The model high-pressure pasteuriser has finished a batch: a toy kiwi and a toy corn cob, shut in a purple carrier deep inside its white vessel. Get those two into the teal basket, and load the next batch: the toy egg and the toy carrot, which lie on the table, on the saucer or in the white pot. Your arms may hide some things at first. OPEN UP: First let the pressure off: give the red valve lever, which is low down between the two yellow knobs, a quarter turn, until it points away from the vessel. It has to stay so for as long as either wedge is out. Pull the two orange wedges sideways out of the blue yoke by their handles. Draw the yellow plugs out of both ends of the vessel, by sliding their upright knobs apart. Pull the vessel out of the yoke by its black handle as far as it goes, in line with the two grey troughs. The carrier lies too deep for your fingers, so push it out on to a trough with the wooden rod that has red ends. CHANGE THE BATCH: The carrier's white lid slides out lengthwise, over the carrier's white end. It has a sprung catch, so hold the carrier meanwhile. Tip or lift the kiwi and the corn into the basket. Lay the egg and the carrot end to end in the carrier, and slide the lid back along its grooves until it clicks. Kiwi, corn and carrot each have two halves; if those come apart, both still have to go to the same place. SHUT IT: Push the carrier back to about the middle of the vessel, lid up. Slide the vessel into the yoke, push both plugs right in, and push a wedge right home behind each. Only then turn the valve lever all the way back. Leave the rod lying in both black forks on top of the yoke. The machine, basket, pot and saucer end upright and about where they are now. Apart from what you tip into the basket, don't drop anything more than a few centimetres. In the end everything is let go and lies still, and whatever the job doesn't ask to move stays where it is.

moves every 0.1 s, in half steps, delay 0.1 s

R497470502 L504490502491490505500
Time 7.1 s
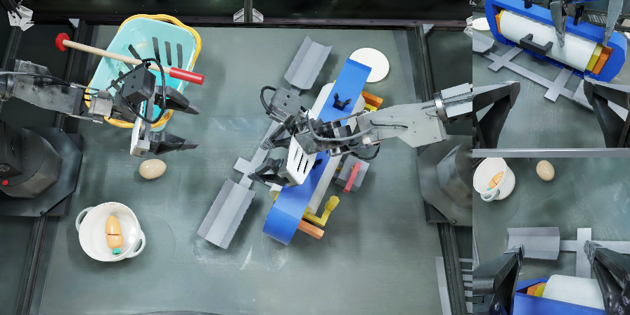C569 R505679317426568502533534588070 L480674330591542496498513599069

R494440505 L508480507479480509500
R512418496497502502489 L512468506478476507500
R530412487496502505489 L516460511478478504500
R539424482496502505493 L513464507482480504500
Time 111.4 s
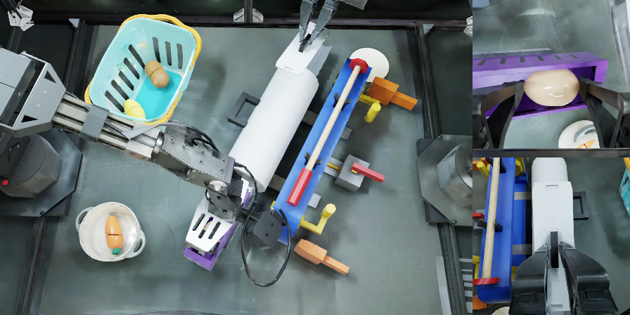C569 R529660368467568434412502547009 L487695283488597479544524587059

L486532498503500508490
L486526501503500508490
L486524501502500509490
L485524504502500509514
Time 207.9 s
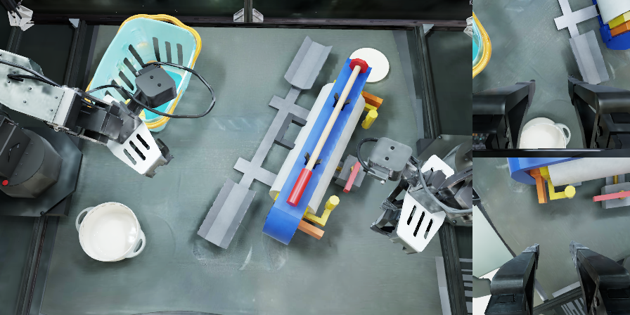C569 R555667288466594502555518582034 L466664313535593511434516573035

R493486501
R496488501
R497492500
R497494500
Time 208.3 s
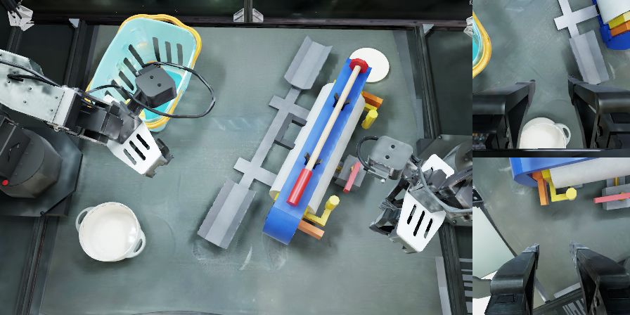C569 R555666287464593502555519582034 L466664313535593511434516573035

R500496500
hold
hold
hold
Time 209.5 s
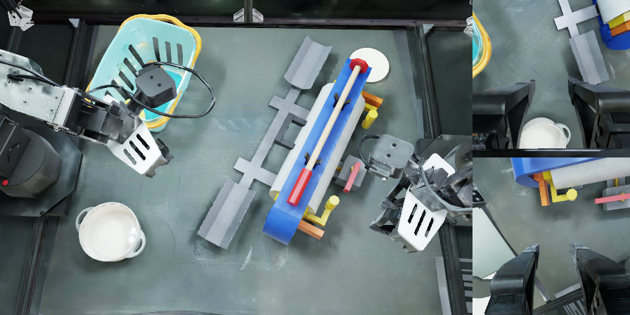C569 R554665288464593502555520581034 L466664313535593511434516573035

hold
hold
hold
hold
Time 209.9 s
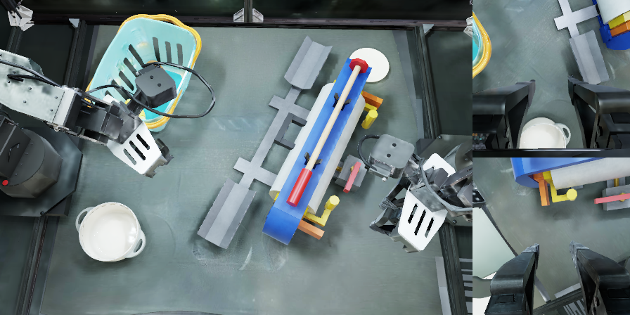C569 R554665288464593502555520581034 L466664313535593511434516573035

done
